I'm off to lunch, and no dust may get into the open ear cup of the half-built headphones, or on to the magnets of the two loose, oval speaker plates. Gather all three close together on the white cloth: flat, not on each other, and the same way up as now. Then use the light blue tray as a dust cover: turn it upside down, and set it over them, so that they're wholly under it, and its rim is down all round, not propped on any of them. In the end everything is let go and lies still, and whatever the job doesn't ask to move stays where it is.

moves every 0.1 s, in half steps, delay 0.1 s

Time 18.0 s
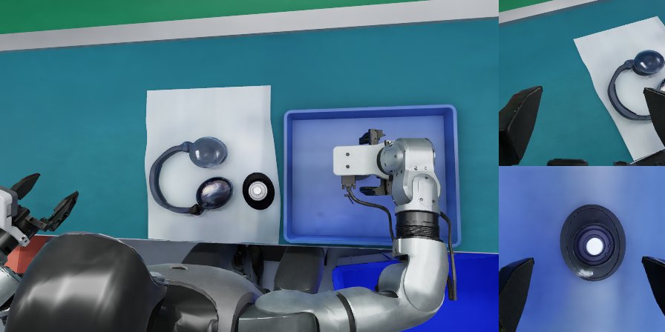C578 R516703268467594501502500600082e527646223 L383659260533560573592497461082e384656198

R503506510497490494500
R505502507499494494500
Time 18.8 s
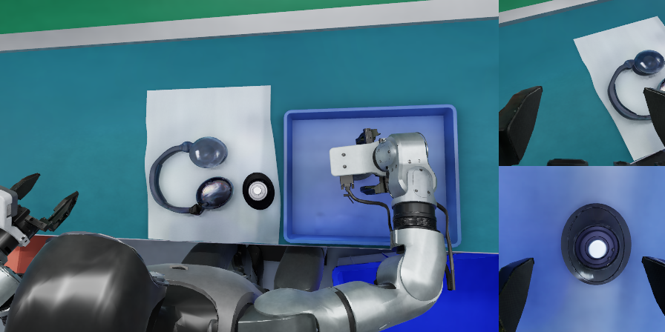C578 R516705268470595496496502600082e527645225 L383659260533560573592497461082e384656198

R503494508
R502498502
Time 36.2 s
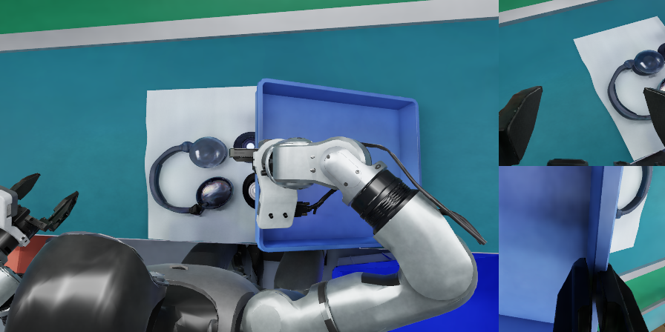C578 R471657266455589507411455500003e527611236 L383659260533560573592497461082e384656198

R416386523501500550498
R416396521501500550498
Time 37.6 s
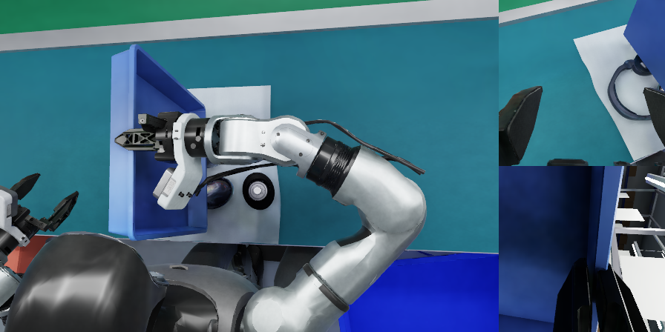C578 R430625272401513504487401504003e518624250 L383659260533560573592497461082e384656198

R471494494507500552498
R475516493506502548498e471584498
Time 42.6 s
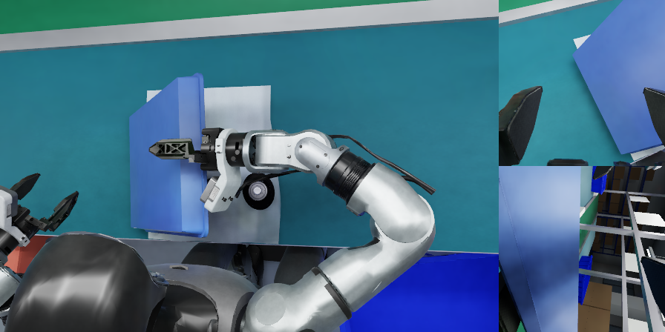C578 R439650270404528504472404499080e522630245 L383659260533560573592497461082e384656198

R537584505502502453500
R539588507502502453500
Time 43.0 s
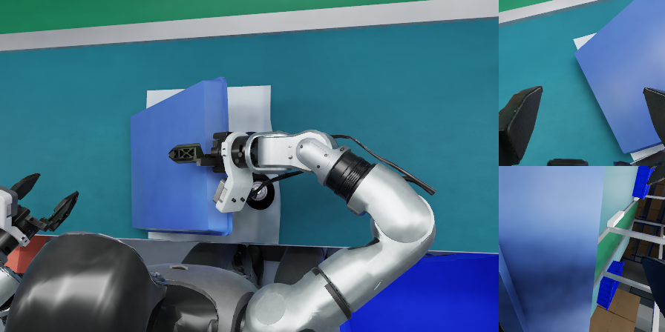C578 R444663270414550504450414498081e522630245 L383659260533560573592497461082e384656198

R537566505501502474500
R541568505501502480500
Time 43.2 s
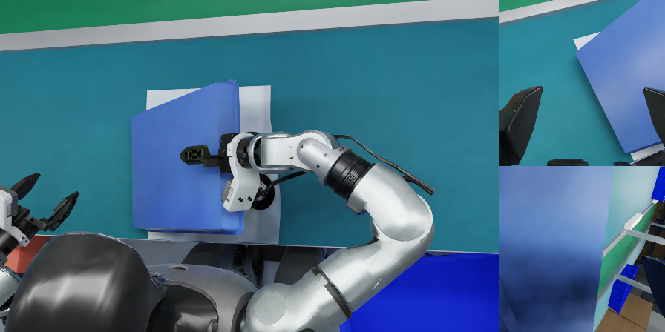C578 R447669270418558504442418497081e522631245 L383659260533560573592497461082e384656198

R547574504500502482500
R541562503500502486500
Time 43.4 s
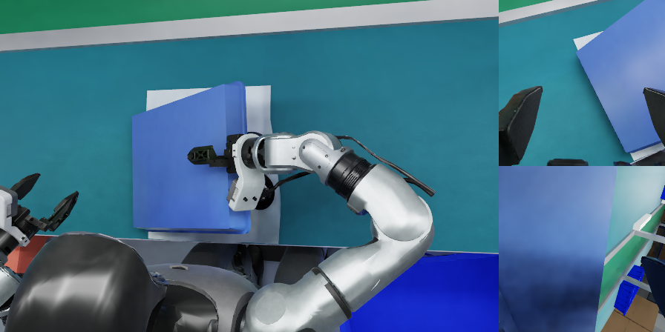C578 R449673270421561504439421498081e522631245 L383659260533560573592497461082e384656198

R545562504501502490500
R549566504501502492500
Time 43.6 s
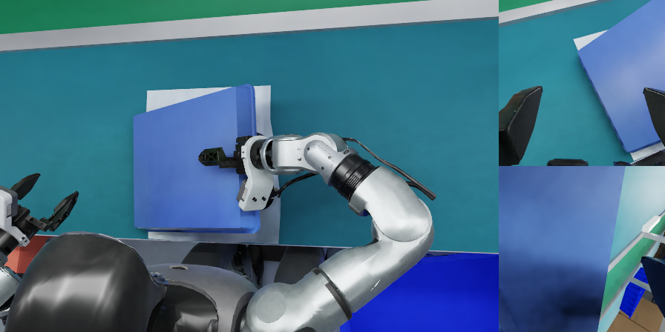C578 R452678270422562504437422498081e522633244 L383659260533560573592497461082e384656198

R545558504499502492500
R541552503499502492500
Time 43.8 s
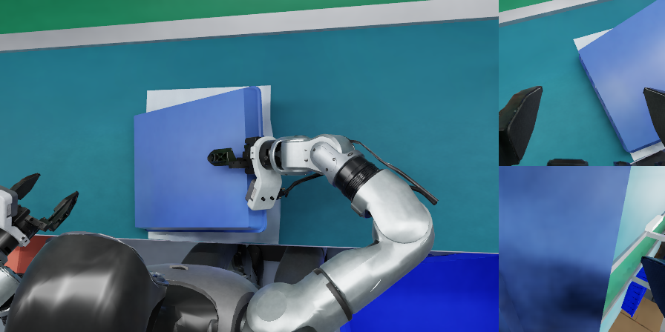C578 R455683271423563505437423497081e522634243 L383659260533560573592497461082e384656198

R536550501499500494500
R538554499499502494500
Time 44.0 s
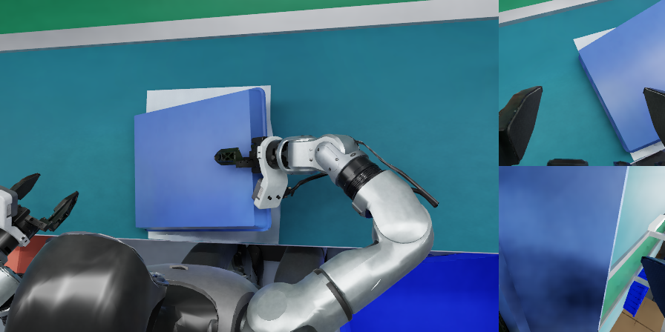C578 R457686271423563505437423497081e522635243 L383659260533560573592497461082e384656198

R532544498499502492500e501518490
R528540498499502492500
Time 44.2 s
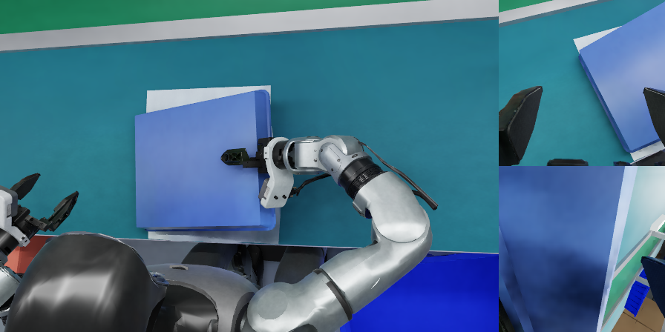C578 R459689271423563505437423497081e522636242 L383659260533560573592497461082e384656198

R522532501
R522530501
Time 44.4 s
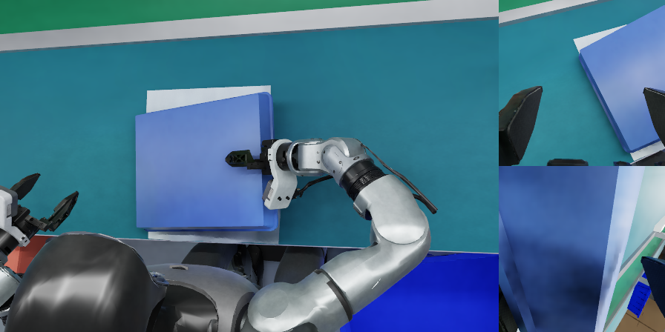C578 R460691271423563505436423497081e522638242 L383659260533560573592497461082e384656198

R522530499499502494500
R520528497499500494500
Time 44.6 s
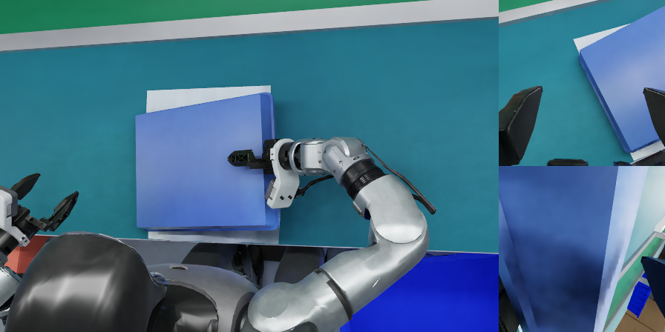C578 R461693271423563505437423497081e522638242 L383659260533560573592497461082e384656198

R520528495497500494500
R520528495497500492500
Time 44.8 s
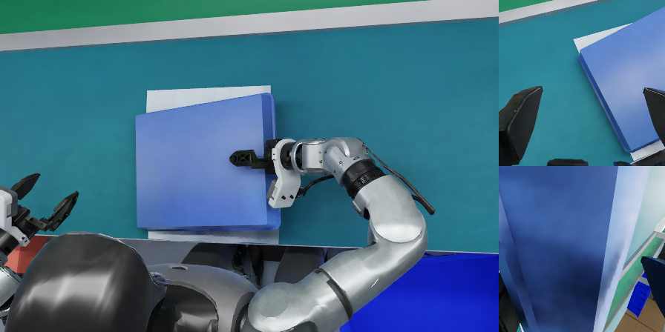C578 R462694272422563505437423497081e521639242 L383659260533560573592497461082e384656198

R520526495497502492500
R518526496497502492500
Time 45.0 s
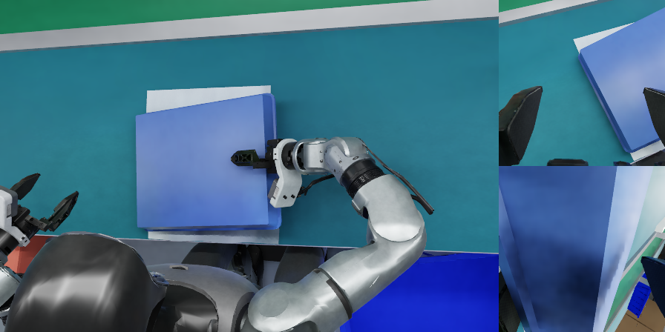C578 R462695272423563505437423497081e521639242 L383659260533560573592497461082e384656198

R515522494499502494500
R515518494499500494500
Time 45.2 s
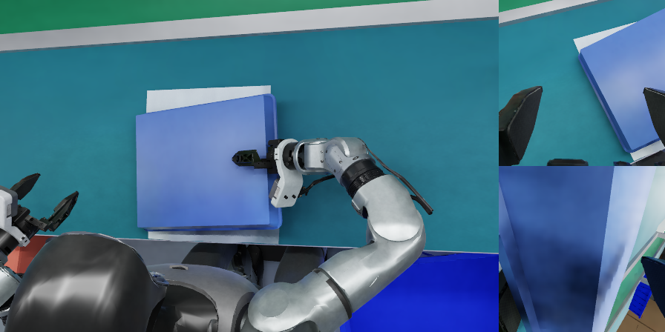C578 R462696272423563505436423497081e521640242 L383659260533560573592497461082e384656198

R513514494499500494500
R513514494497500494500
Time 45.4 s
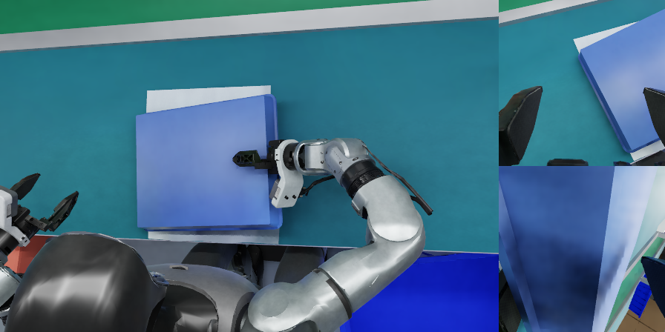C578 R463696272423563505437423497081e521640242 L383659260533560573592497461082e384656198

R514514496497502494500
R514514496497502494500
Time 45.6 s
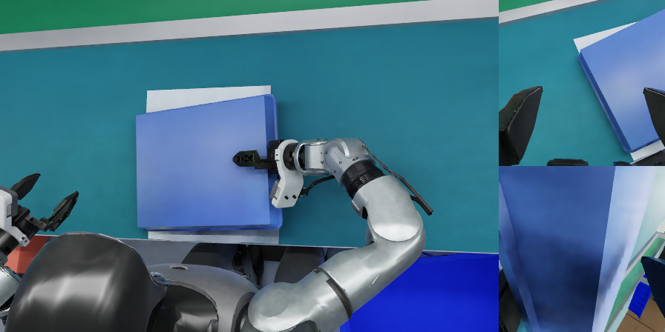C578 R463696272423563505436423497081e521640242 L383659260533560573592497461082e384656198

R510510497
R510508497
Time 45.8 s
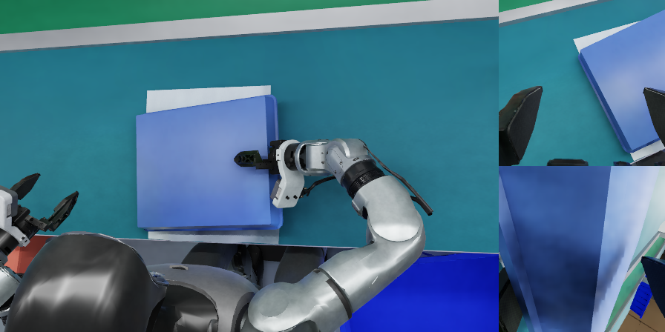C578 R463697271423564505436423497081e521640242 L383659260533560573592497461082e384656198

R506506497
R504504499
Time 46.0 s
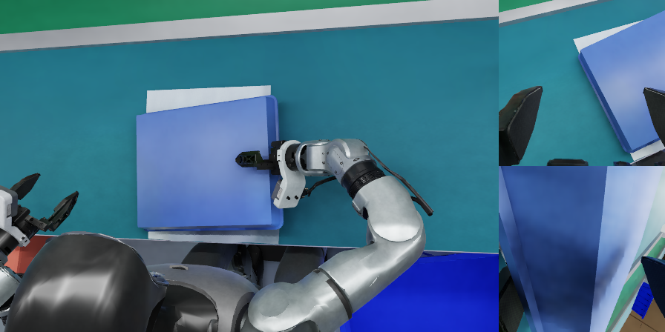C578 R464697271424565505435424498081e521640241 L383659260533560573592497461082e384656198

hold
hold
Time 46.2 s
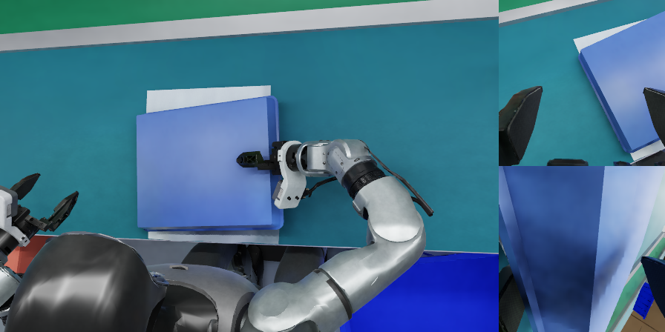C578 R464698271424565505435424498081e521640241 L383659260533560573592497461082e384656198

hold
hold
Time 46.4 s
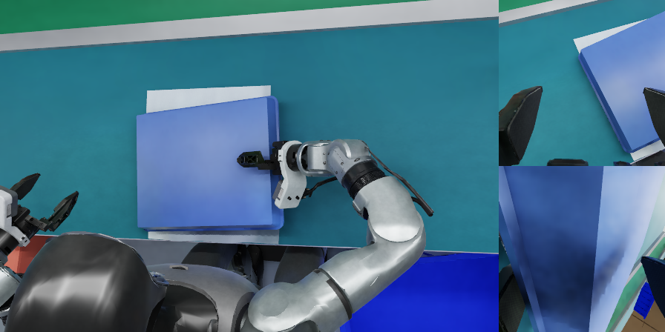C578 R464698271424565505435424498081e521640241 L383659260533560573592497461082e384656198

R506510499
R512522500
R516528500
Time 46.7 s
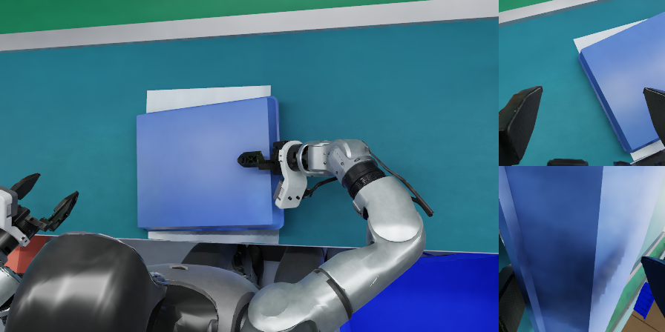C578 R465699271424565505435424498081e521640241 L383659260533560573592497461082e384656198

R516528500500498498500
R514524500
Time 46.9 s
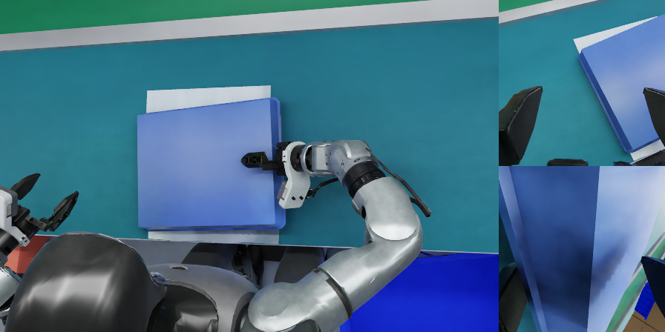C578 R466701271424565505435424498081e520641242 L383659260533560573592497461082e384656198

R514520500
R516512500
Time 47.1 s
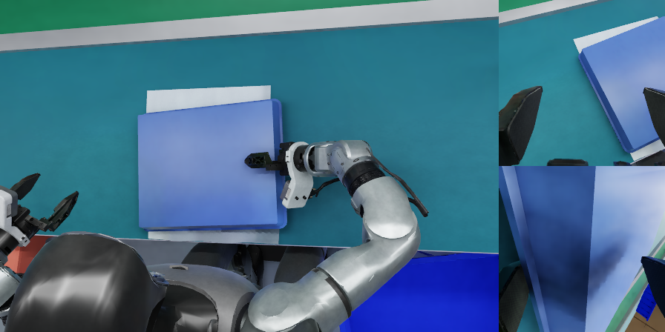C578 R467703271425566505434425498081e520642242 L383659260533560573592497461082e384656198

R520506499
R522502499
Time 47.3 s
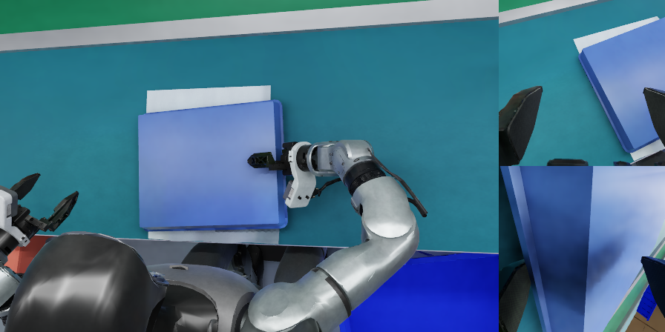C578 R469704271425565505434425497081e520642242 L383659260533560573592497461082e384656198

R524502501
R540498501
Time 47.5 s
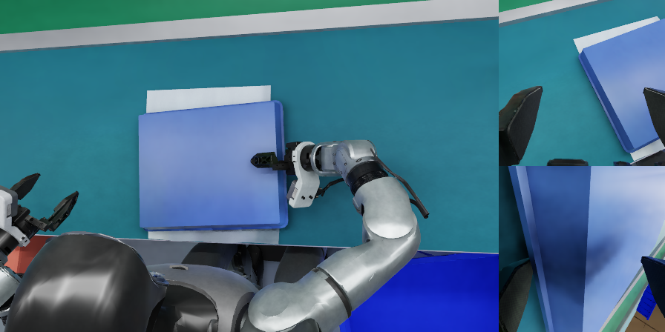C578 R470704271424565505434424497081e520642242 L383659260533560573592497461082e384656198

R559494500
R576462492
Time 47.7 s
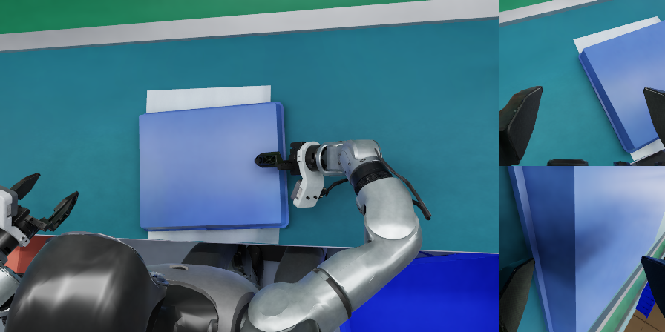C578 R473703271424564505435424498081e521641241 L383659260533560573592497461082e384656198

R584434483
R579412473
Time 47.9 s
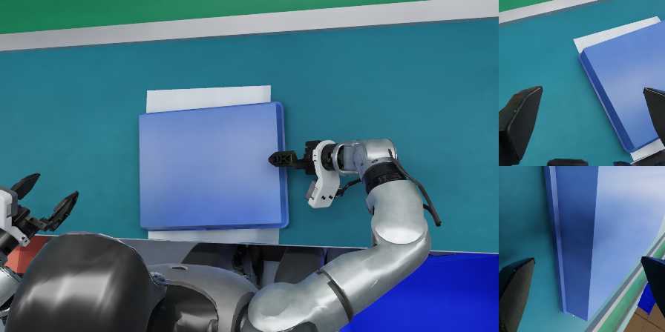C578 R482700271425566506434425498081e523637240 L383659260533560573592497461082e384656198

R573406472
R544438480
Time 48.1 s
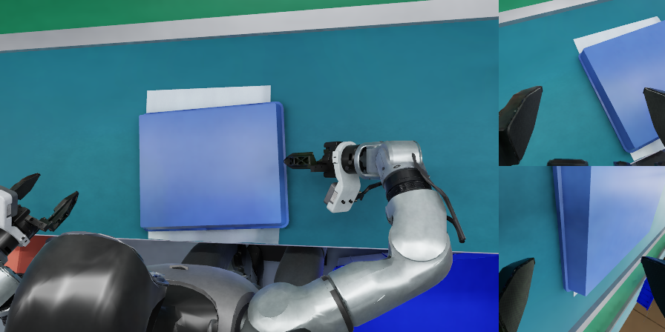C578 R489692269425566506434425498081e527631236 L383659260533560573592497461082e384656198

R513474488
R497496496
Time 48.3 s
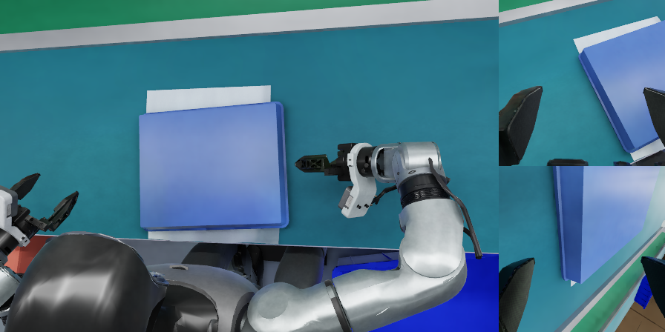C578 R493687267425566505434425497081e529626234 L383659260533560573592497461082e384656198

hold
hold
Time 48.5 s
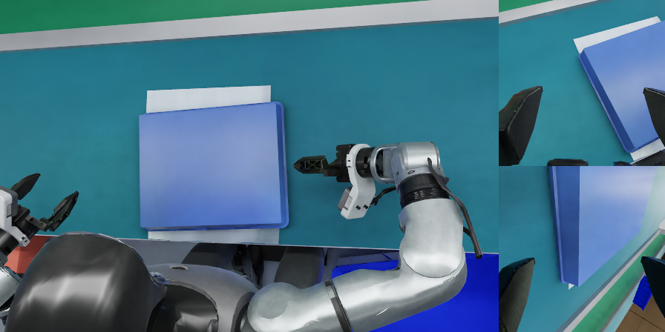C578 R493687267424565504435424498081e529626234 L383659260533560573592497461082e384656198

hold
hold
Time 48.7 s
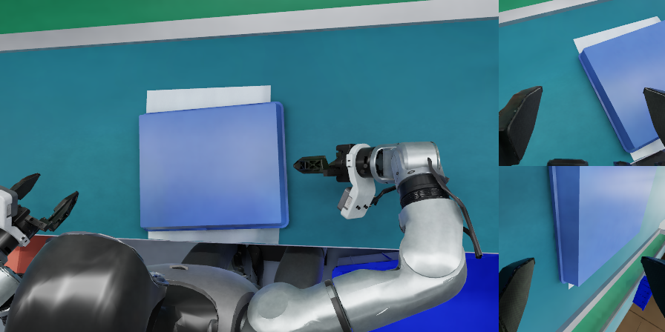C578 R493687267424565504435424497081e529626234 L383659260533560573592497461082e384656198

hold
hold
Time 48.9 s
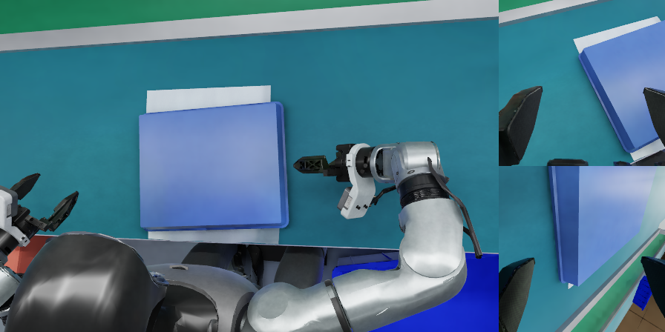C578 R493687267424565504435424497081e529626234 L383659260533560573592497461082e384656198

hold
hold
